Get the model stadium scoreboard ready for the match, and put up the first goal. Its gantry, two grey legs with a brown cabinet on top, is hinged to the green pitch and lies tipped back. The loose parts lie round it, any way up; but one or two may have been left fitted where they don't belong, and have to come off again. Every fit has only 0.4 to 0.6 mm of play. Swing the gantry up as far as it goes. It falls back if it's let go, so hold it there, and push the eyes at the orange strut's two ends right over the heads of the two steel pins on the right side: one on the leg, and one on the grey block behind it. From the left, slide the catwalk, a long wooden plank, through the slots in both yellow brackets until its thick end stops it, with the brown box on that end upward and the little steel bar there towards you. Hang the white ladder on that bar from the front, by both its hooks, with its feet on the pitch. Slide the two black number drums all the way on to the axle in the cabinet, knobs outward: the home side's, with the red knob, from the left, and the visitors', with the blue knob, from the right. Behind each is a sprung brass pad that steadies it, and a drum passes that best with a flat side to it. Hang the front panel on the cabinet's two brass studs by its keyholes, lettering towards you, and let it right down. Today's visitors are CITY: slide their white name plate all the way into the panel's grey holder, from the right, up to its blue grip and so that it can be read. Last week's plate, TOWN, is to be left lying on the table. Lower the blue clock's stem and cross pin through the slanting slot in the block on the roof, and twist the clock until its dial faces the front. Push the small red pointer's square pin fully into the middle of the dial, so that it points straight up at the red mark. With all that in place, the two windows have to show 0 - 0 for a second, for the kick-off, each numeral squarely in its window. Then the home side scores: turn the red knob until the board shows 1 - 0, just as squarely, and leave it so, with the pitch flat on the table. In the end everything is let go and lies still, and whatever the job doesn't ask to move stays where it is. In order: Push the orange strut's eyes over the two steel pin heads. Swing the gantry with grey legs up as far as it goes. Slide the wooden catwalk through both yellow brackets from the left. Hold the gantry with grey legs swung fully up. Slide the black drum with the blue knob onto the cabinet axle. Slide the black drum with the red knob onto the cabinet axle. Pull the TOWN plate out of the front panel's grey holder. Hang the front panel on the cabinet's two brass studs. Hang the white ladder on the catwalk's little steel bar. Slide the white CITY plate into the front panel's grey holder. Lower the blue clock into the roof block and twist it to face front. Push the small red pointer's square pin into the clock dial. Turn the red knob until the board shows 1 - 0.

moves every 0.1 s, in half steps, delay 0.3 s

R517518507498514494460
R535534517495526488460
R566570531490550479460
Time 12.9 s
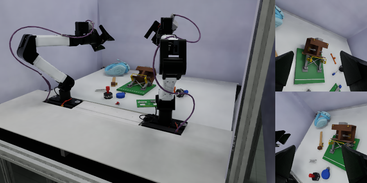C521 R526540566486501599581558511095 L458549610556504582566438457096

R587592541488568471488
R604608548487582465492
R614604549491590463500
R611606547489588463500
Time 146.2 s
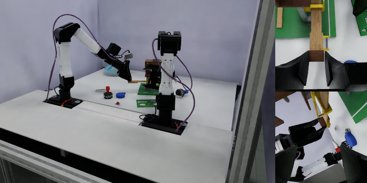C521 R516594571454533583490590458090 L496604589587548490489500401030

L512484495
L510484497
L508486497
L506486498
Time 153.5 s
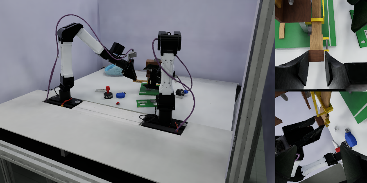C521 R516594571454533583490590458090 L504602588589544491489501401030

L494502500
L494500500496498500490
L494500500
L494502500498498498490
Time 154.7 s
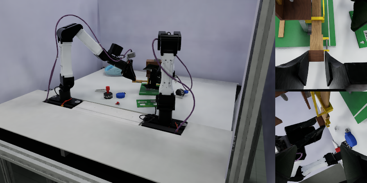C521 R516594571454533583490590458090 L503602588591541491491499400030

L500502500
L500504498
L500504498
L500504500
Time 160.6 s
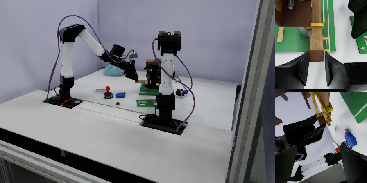C521 R516594571454533583490590458090 L507602587592539493492499400030

L502498500
L504498498
L508498499
L510498499
L512498499
L514498499
L510498499
L510498499
L506498498
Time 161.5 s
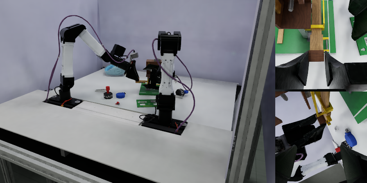C521 R516594571454533583490590458090 L508603587592539492492499400030

L504498498
hold
hold
hold
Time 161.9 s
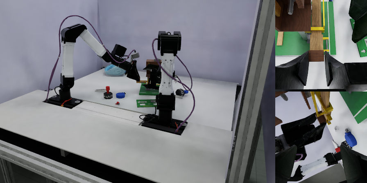C521 R516594571454533583490590458090 L509603587592539492492499400030

hold
L504498500
L506498498
L508498499
L508500499
L508498499
L508498499
L508498499
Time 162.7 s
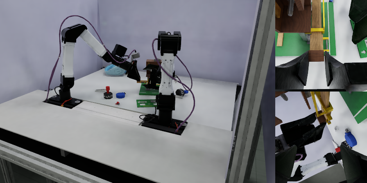C521 R516594571454533583490590458090 L510602587592539493492499400030

L508498499
L506498498
L504498498
hold
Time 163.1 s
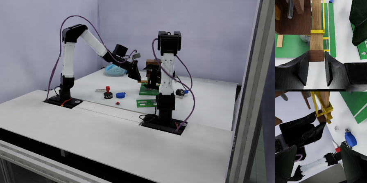C521 R516594571454533583490590458090 L511602587592539493492499400030

hold
hold
hold
hold
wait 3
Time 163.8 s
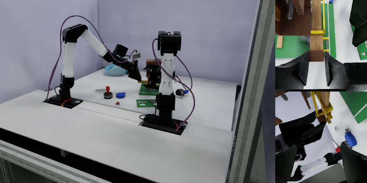C521 R516594571454533583490590458090 L511602587592540493492499400030

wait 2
L502498500500502500523
L502498500500502498523
L500500500500502500520
L490510503
L486516505
L486516503
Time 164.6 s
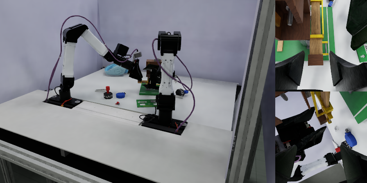C521 R516594571454533583490590458090 L513601586592538492491500400051

L488516501
R506508498501500484460 L482510505
R514514499503500466460 L475502508498498504500
R530516502509500437464 L469494508
R543510509517500413492 L466484503
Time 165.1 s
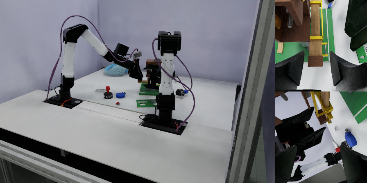C521 R516594571454533583490590458085 L514600586592537491491500400052

R557498517524498396495 L458464501502498502500
R561498519527498388500 L452448502502498502500
R561496517525500388500 L430458521499486516500
R559490517525500390500 L411478537493472532500
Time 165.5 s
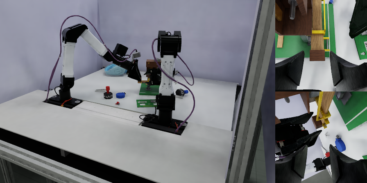C521 R519595571464540584513592463044 L511601587591540492492497400052

R557478519527500394500 L387500555488458549500
R556466523530502396500 L374506570487446561500
R554458524532502398500 L365506580487440567500
R552450524534502398500 L355508579486438571500
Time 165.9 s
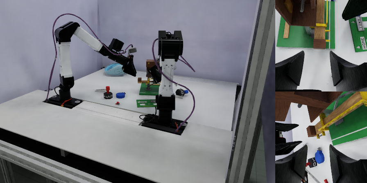C521 R523595572481542589557578475044 L502595590589545497499495400052

R548446524536502403500 L348514572484436575500
R542444521536502407500 L340518568482434577500
R535464513529502418500 L347522560480436575500
R528488502520502431500 L351528552478440572500
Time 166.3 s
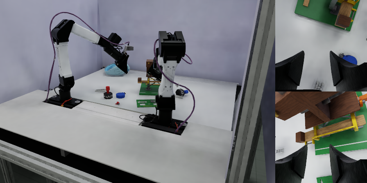C521 R527593574496536593587547485044 L487595603572567515526493404052

R522504498512502449500 L377524534483452561500
R516512497507502464500 L400516522486464549500
R510500501508502479500 L431506507493478534500
R504486504511500489500 L456500502496486522500
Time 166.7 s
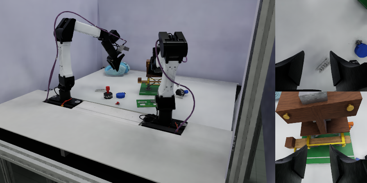C521 R530590575504525597599514492044 L469596614543587525554498416052

R507490519511502493500 L470496500499490514500
R511500533506504496500 L478494502501492510500
R513514539500504496500 L482494505501494508500
R513512541498504498500 L484494505503494508500
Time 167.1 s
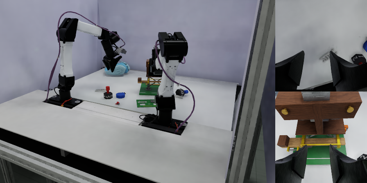C521 R531591575506522597600504493044 L461598615529593524561501421052

R511486535506504498500 L486494505502496506500
R510470529512504499500 L490496503
R506468521512502499500 L494498502
R507472517510502499500
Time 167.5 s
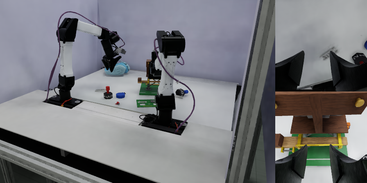C521 R531597579507527596600502492044 L460598615526593524563503422052

R507474515508502499500
R507476515508502499500
R507478513508502499500
R505486508
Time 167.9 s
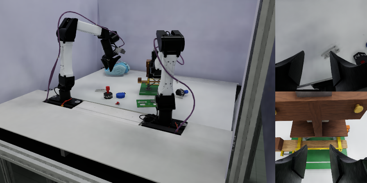C521 R532596580507525596600502492044 L459597616524594525564504423052

R502496504
R500500500
hold
hold
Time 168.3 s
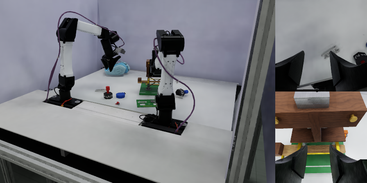C521 R532593582508522597600502491044 L459597616524594525564504423052

hold
R497500510
R496500522502500502500
R496502530
R496504530
R498504526
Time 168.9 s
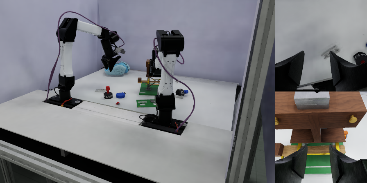C521 R532593582508521597600502491044 L459597616524594525564504423052

R500500524
R502502522500500502500
R504504520
R503504514
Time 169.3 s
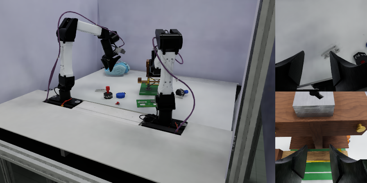C521 R532594587508522597600502491044 L459597616524594525564504423052

R500504506
R498504502
hold
hold
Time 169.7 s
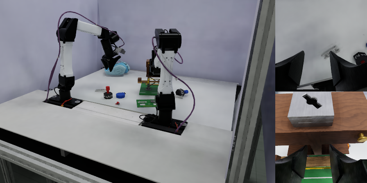C521 R533595590509522597599502490044 L459597616524594525564504423052

R498502500500498502460
R498502500500498500460
R498502500500498500468
R500502500500500502485
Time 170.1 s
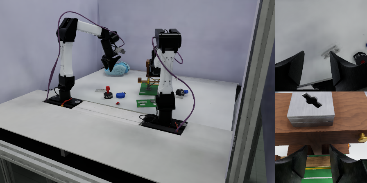C521 R533595590509522597600502490038 L459597616524594525564504423052

R500502500500500502485
R498502500500500502485
R492500501
R486500501500502502490
R482500503500504502490
R482500505500506502490
R478500504500508502490
R473500506500508502490
R472500504500508502490
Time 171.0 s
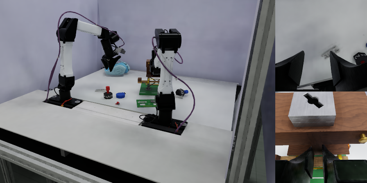C521 R533595590509522597600501490016 L459597616524594525564504423052

R470500504500506502490
R463500505498506504490
R459500505498506504490
R453500506498506504490
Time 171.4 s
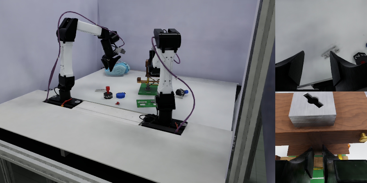C521 R531595591514521597599501485016 L459597616524594525564504423052

R449500506498506504490
R447500506498504504490
R443500506498504504490
R441500505498502504490
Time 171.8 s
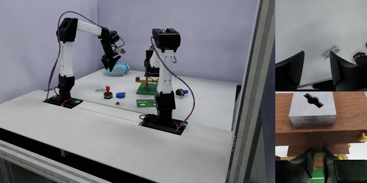C521 R529595592520521596598501480016 L459597616524594525564504423052

R439500507498502504490
R439500507500500504490
R437500505500500504490
R437500505498500504490
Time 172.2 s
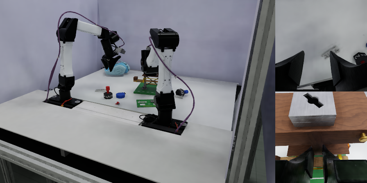C521 R526595593526521594596501473016 L459597616524594525564504423052

R435498505498498504490
R433500505498498504490
R433500505498498502490
R431500505498498502490
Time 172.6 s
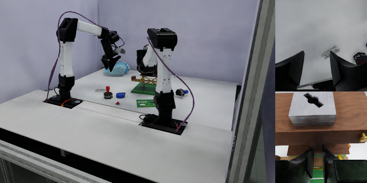C521 R522595594532521593595501467016 L459597616524594525564504423052

R431500505498498502490
R429500504498496502490
R430500502498496504490
R428500502498496504490
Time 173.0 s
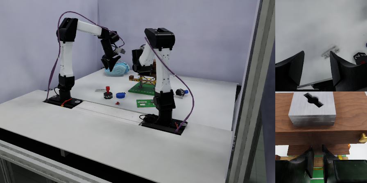C521 R518595595537521591592501462016 L459597616524594525564504423052

R428500502498494504490
R428500502498494504490
R428500502498494504490
R434500501498490504490
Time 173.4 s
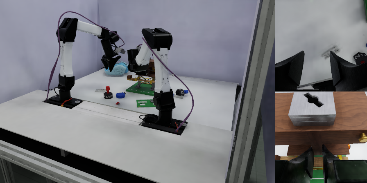C521 R514595597542520588590501457016 L459597616524594525564504423052

R440500499498488504490
R448500498498486504490
R450498496498484504490
R450498496498484504490
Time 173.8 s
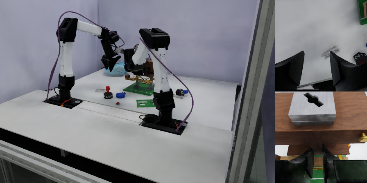C521 R511595598546520586588501453016 L459597616524594525564504423052

R450500496498484504490
R452498498498484504490
R456498499498486502490
R466498499498488502490
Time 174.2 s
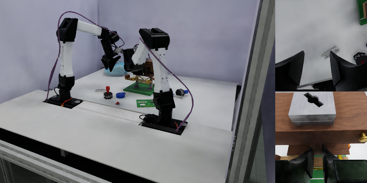C521 R511595597546520586588501453016 L459597616524594525564504423052

R478500502498490502490
R492498505500494502490
R502500504
R502500504
